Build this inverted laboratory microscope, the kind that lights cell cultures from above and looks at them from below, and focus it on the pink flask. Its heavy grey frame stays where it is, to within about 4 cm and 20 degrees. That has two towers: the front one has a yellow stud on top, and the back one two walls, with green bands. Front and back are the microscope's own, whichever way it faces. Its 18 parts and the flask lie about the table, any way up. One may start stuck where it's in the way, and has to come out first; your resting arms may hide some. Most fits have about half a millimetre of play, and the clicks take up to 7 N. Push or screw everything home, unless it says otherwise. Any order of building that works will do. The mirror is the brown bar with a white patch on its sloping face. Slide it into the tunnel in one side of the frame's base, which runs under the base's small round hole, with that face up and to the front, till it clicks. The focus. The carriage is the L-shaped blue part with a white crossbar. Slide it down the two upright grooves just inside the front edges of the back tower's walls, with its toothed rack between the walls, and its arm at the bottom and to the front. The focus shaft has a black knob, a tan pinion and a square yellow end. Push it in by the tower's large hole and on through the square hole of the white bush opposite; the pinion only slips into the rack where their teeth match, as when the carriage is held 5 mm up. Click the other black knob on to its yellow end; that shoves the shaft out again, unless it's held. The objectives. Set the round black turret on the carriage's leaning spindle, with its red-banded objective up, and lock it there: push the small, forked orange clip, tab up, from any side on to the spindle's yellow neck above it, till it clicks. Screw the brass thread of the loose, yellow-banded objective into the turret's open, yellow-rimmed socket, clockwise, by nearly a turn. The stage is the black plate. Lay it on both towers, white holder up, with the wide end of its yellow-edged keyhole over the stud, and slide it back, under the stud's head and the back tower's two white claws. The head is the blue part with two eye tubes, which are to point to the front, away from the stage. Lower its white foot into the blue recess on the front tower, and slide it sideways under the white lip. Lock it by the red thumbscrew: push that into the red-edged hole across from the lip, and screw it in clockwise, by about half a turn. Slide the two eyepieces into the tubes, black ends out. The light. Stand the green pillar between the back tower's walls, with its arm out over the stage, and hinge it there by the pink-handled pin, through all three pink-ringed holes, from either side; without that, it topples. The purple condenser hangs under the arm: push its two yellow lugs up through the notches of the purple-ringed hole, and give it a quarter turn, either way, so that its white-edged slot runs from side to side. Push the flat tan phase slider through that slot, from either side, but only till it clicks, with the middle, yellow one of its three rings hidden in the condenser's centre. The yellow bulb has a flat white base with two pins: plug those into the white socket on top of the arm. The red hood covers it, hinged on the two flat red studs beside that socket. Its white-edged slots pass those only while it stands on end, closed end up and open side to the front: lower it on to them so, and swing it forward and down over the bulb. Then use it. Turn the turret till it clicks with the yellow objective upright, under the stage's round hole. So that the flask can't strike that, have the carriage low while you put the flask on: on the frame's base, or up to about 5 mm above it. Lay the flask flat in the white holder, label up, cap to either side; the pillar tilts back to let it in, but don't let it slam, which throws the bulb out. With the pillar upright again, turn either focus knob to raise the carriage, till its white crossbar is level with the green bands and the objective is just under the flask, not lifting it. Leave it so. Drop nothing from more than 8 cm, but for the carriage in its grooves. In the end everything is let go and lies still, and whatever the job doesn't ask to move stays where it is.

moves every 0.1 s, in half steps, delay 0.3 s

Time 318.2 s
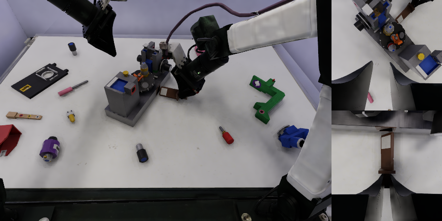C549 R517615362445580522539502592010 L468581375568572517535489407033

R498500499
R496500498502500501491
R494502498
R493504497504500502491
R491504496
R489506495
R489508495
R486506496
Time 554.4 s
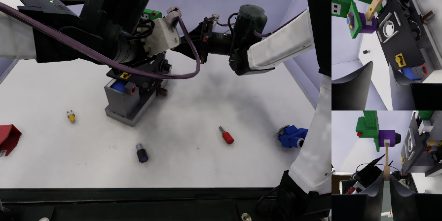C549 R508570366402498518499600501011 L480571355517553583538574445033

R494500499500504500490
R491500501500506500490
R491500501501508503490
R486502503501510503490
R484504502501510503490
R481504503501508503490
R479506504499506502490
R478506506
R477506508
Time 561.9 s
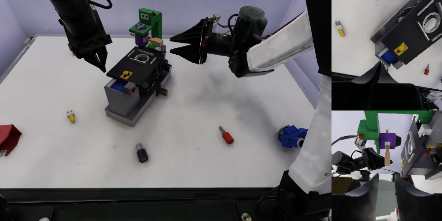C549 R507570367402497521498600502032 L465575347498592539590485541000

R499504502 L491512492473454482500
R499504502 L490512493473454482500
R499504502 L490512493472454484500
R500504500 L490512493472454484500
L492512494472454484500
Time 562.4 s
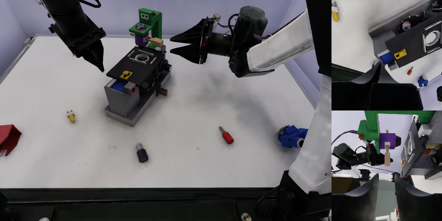C549 R508570367402497522498600503032 L463577348501596529573479565000

L492514494473460486500
L493514495474464489500
L496514494477472492500
L499514493481478494500
L499516491485484496500
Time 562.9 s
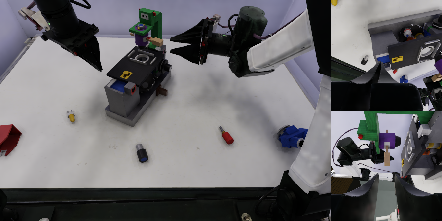C549 R508570367402497522498600502032 L460578349506598519550481585000

L499520491486488498500
L499528491487492501500
L499536493487494501500
L501546494487496501500
L501548494486496503500
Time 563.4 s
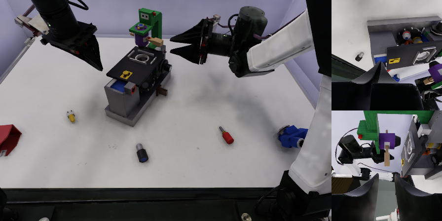C549 R508570367402497522498600502032 L461578349508598517541481589000

L501542494488496503500
L502540496488498502500
L501542494488498503500
L501544492488498503500
L501544492488498503500
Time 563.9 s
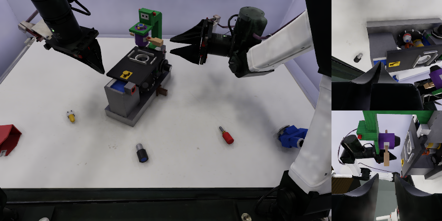C549 R508570367402498522498600502032 L461582350508598516540482590000

L501544492488498503500
L502538490488500503500
L502532490488500503500
L501530487488500503500
L499528487488500503500
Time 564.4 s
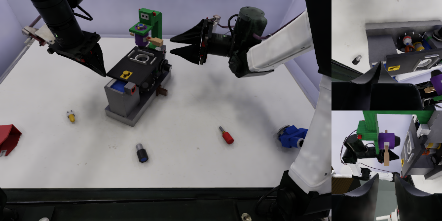C549 R508570367402498522498600502032 L461585351508598517539481590000

L500528485487500505500
L500528485487500505500
L499526487488500503500
L497518486489500504500
L497508488493500501500
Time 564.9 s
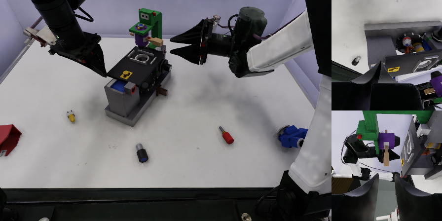C549 R508570367402498522498600502032 L462586351508598516539482590000

L498500490
L499498493
L500498496
L499498497
hold
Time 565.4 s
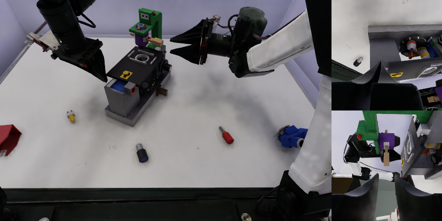C549 R508570367402498522498600502032 L461589350507599512539486591000

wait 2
L502496505
L502498512
L504496517
L506496522
L508494527
L508486532507500499500
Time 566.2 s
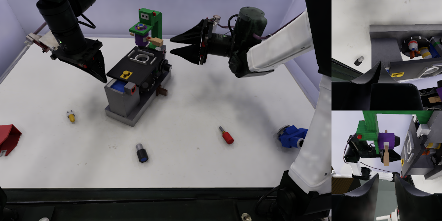C549 R508570367402498522498600502032 L461589349507599511539488591000

L507482534510500498500
L507482534510500498500
L506484535510500498500
L506484537510500498500
L508486538510500498500
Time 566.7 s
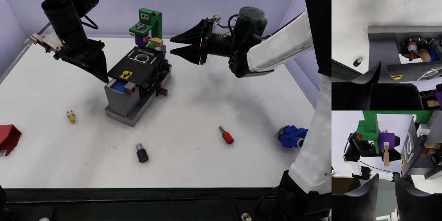C549 R508570367402498522498600502032 L462590351507599510539489591000

L508484538510500498500
L509482539511500496500
L509482539512498497500
L509482539513498495500
L510480542516498494500
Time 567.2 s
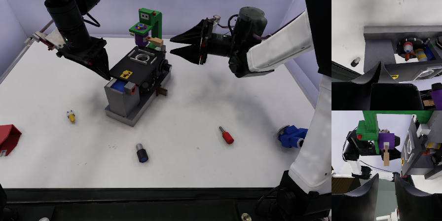C549 R508570367402498522498600502032 L463590353507599510539488591000

L510482542516498494500
L510480542516498494500
L510482542515498496500
L510482542516498494500
L510482542516498494500
L510482542516498494500
L509482539515500496500
L504488526510500498500
L505488524510498498500
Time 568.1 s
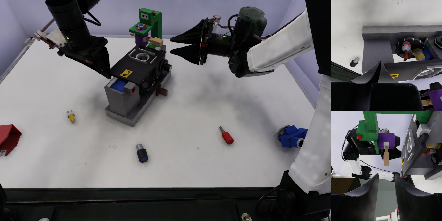C549 R508570367402498522498600502032 L463589355507599511539487591000

L505490524511498496500
L505490524511498496500
L505490524511498496500
L501490513508500497500
L498492506507500499500
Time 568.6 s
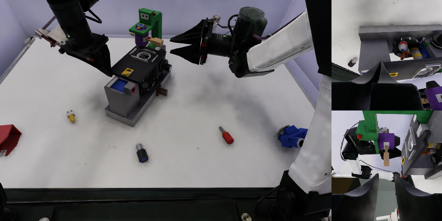C549 R508570367402498522498600502032 L464589356508599512539486591000

L493494495504500500500
L490496487
L487496479501500503500
L483498469499502502500
L476494466
L469490461
L459484454496500505500
L454484445491502505500
L448492434491508511500
L444502423491516516500
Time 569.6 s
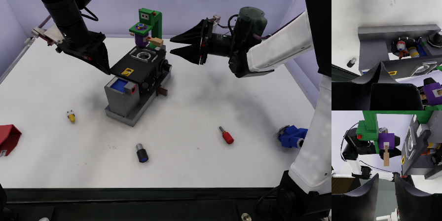C549 R508570367402498522498600502032 L462586357509598517537481591000

L447518416495526526534
L448528419501532533534
L448534423505536539528
L448540428507538544500
L451546427508538547500
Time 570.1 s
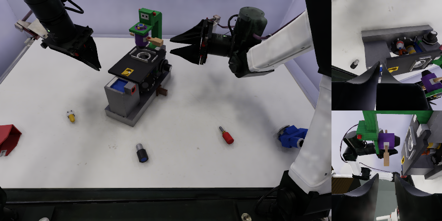C549 R508570367402498522498600502032 L456583355508597523540475588018

L451550427509538550500
L448556423508536551500
L447558425509534554500
L446566422510532559500
L445574422509528560500
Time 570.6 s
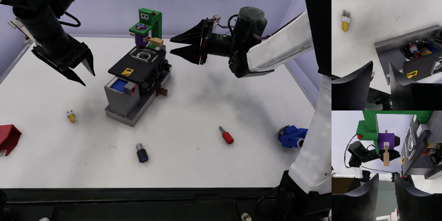C549 R508570367402498522498600502032 L450587348495593536559474576033

L442576427510524559500
L440570437507520553500
L443556449506514546500
L446546459503512538500
L449544463500510535500
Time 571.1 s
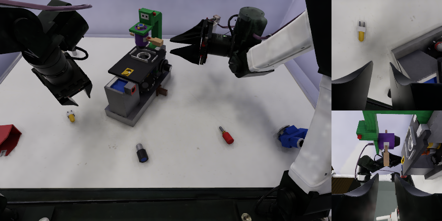C549 R508570367402498522498600502032 L446598338479585549577483562033

L449544463497508532500
L452542460495508531500
L456540461493508527500
L458538462491508527500
L459538463491506527500
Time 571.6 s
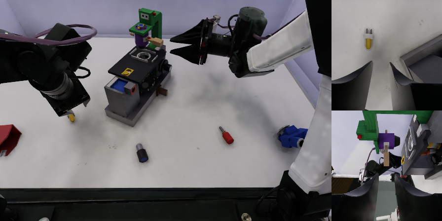C549 R508570367402498522498600502032 L443602338474579556580486558033

L458536460490504524500
L458538460487504525500
L456540459485504524500
L459538458483504523500
L458538456483504523500
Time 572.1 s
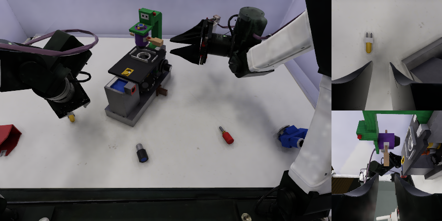C549 R508570367402498522498600502032 L442604339473576559581485557033

L457538453482504523500
L458538451482502523500
L456538451482502523500
L459538449482502523500
L463532456482502521500
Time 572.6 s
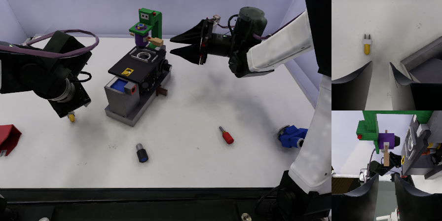C549 R508570367402498522498600502032 L442604340473575561582485555033

L473518467487502516500
L483506479492500509500
L490502487495500507500
L495500491
L500500496
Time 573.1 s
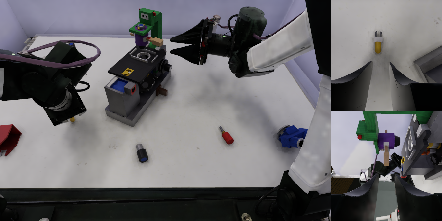C549 R508570367402498522498600502032 L437609335467577555583496555033

hold
hold
L504500502
hold
hold
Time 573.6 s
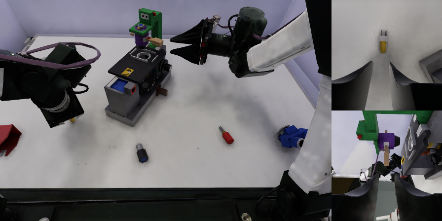C549 R508570367402498522498600502032 L436609334465577554583499555033

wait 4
L500504504
L498508510
L496512514501502498500
L497514518
L494518519
L494520519
L496522520500502496500
L498522519
L500520520500504496500
L502520520500504496500
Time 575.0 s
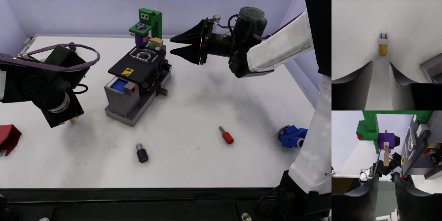C549 R508570367402498522498600502032 L435611335465576555583498555033

L504518517500504496500
L502518516498504495500
L502520516498504495500
L501522518498504495500
L500520515498504495500
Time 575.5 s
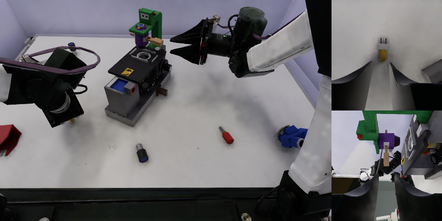C549 R508570367402498522498600502032 L434613338465575556583498555033

L503520514498504495500
L502518516501504494500
L503516512498504495500
L504514511498504495500
L505508509498502495500
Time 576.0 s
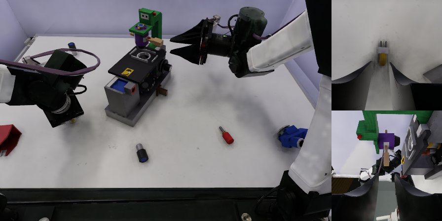C549 R508570367402498522498600502032 L433615339465575556584498555033

L507508509498502495500
L505508509498502495500
L505508509498502495500
L505504509
L506500507
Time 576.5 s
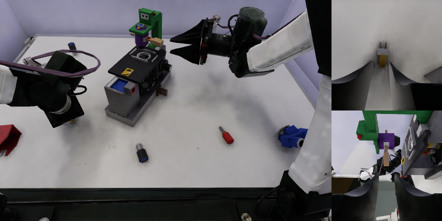C549 R508570367402498522498600502032 L432617339465576556584498555033

L506498507
L504496506
L502496505
L500496504
L500494504
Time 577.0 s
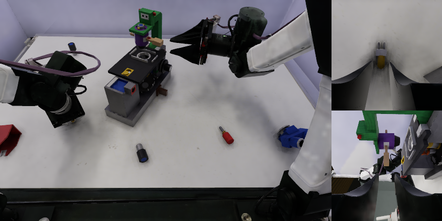C549 R508570367402498522498600502032 L433618340468577555584497554033

L500494504
L501496503
L500494504
L501496503
L501496503
L501496503
L501496503
L501496503
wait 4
L498500499500500500466
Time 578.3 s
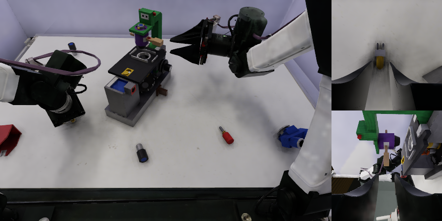C549 R508570367402498522498600502032 L433617341468577555584496554033

L498500499500500500466
L498500499500500500478
L500500500500500500487
L498500499500500500487
L498500499500500500487
hold
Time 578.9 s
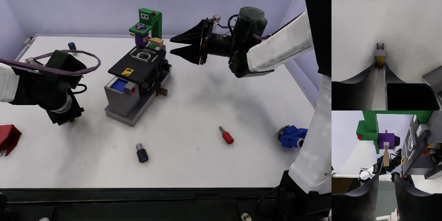C549 R508570367402498522498600502032 L433617341468577555584496554013

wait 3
R502496505512502498500 L501486498
R504492511520504498500 L501474498
R505488518532506496500 L505446504499504502490
R507484520542506494500 L509422510497508503490
R505482519537506496500 L506436507497508503490
R504478521537506496500 L508438506491516505490
R503474523538506497500 L506444501485522509490
R504470526541508496500 L511434505483528510490
R504468526544508495500 L517420512485532509490
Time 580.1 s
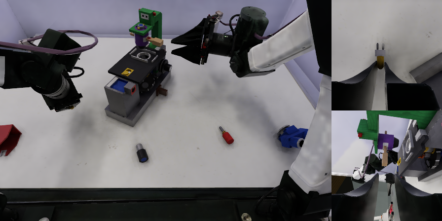C549 R509571368403498523500599513032 L435606344469575559585494552013

R503470528544508495500 L515422506483534510490
R504468526545508496500 L513426501480536511490
R503466528546510494500 L515428500480538511490
R503466528549510493500 L520432500482540512490
R503464528549510493500 L523442497480540511490
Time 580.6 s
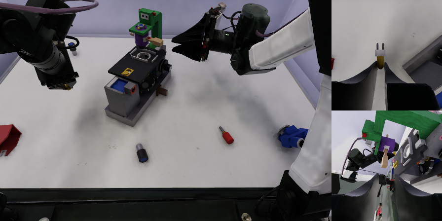C549 R509571370403496524504596529032 L437589349475575562592498539013

R504462526551510494500 L530446500483544510490
R506462527553510493500 L540446504484546506490
R505462524548510495500 L540458504487542505490
R504458526553510494500 L551462507490544502490
R504454526557510494500 L563466510491546501490
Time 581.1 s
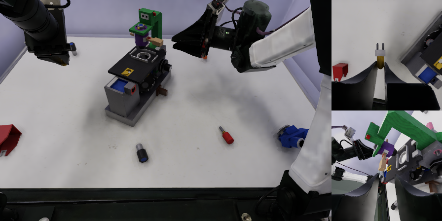C549 R509571372404496526509588547032 L441572352485575564598504519013

R502454525553510494500 L563474510492542499490
R502454525555510493500 L578476516495542496490
R502454525556510491500 L588480518497544492490
R503452523553510493500 L586484518497542492490
R501450522555510493500 L595484521499542491490
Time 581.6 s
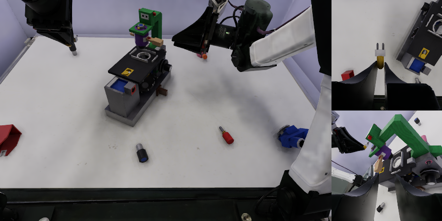C549 R510571375404494528515574565032 L449561357500575566600504496013

R501448522557510494500 L600484521502542490490
R500448520555510493500 L598484520502542490490
R499446522560510493500 L603482523505542489490
R498446521562512492500 L606478528506542487490
R497446518557510494500 L593482523506534487490
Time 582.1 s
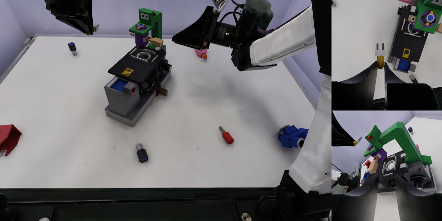C549 R510571377405493530520557579032 L462556361516574565597501475013

R497446518560510491500 L588488527505528489490
R497446518563512490500 L581496529504522491490
R497446518568512488500 L577502533503518493490
R495442517572514490500 L571512533502514494490
R492442514575514489500 L561518526502512494490
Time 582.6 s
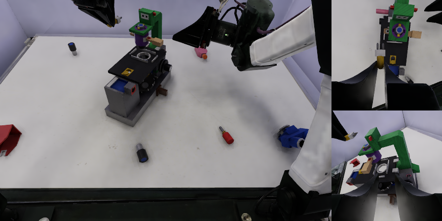C549 R511570380406491532526538589032 L473554365528572564592499461013

R489442510575512489500 L555516524502510494490
R491446507573514488500 L548508521503508493490
R491450505571514487500 L544504519503508493490
R492452503571514487500 L540500513506506492490
R491456501569514486500 L537498510505506493490
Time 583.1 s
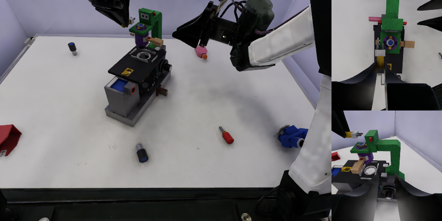C549 R511568384406488533533504594032 L480557370530572562591499458013

R492458499569516486500 L534496506503506493490
R493458497568516488500 L533498503503506493490
R492456494568516488500 L531500505503506493490
R492454494568516488500 L531500505501506492490
R492454494568516488500 L529502504501506494490
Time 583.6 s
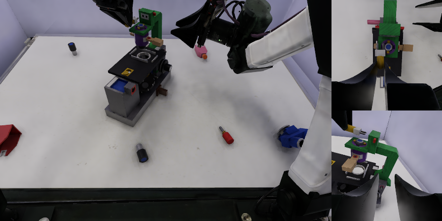C549 R510567385407485534537468587032 L481557371531572562590498457013

R492454492568516488500 L521504502500504496490
R493454491568518488500 L512502503
R492458488566518489500 L504496502
R491460485566518489500 L500492500
R492458483566518489500 L498494499
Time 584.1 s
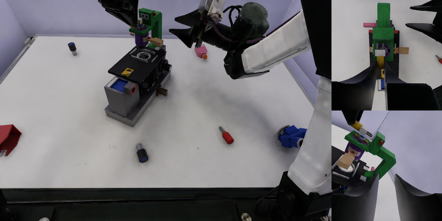C549 R508565385408481534538438568032 L485558372534571562589497455013

R494458484559518490500 L496496498
R496462485553516493500 L496496498
R497464488544514495500 L496496498
R498464488537512496500 L496496498
R499470491524510500500 L498496499
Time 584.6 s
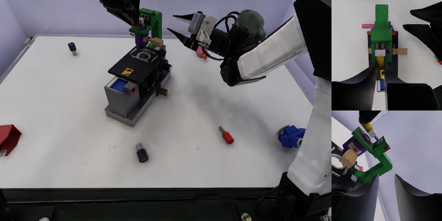C549 R507563383408478533535416541032 L486558372535570562589497454013

R499474493517508501500 L498496499
R499476493510506502500 L498496499
R498476495507504503500 L496496498
R498478495506504502500 L498496499
R498478495505504504500 L498496499
